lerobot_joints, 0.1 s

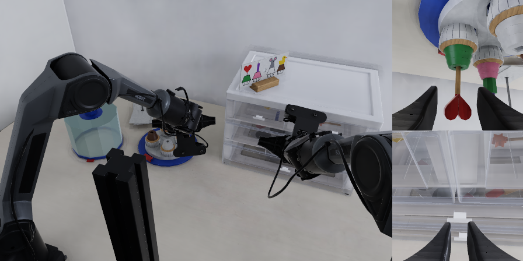R joints 21 102 -51 62 -16 -42, 429 -129 139, 79 14 -60, 10 -99 -11, 14. L joints -36 121 -73 71 44 68, 467 172 94, 67 35 -66, -46 89 1, 35. Camera -199 -140 657, 72 30 -62, 38 -93 0
{"right_j1.pos": 20.8, "right_j2.pos": 102.2, "right_j3.pos": -51.3, "right_j4.pos": 61.8, "right_j5.pos": -15.7, "right_j6.pos": -42.2, "right_grip.pos": 14, "left_j1.pos": -35.8, "left_j2.pos": 121.2, "left_j3.pos": -73.2, "left_j4.pos": 70.9, "left_j5.pos": 43.6, "left_j6.pos": 67.7, "left_grip.pos": 36}

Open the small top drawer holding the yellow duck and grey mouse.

{"right_j1.pos": 18.4, "right_j2.pos": 97.1, "right_j3.pos": -50.8, "right_j4.pos": 42.2, "right_j5.pos": -3.2, "right_j6.pos": -22.4, "right_grip.pos": 27, "left_j1.pos": -38.4, "left_j2.pos": 115.4, "left_j3.pos": -73.4, "left_j4.pos": 62.5, "left_j5.pos": 48.2, "left_j6.pos": 71.7, "left_grip.pos": 37}
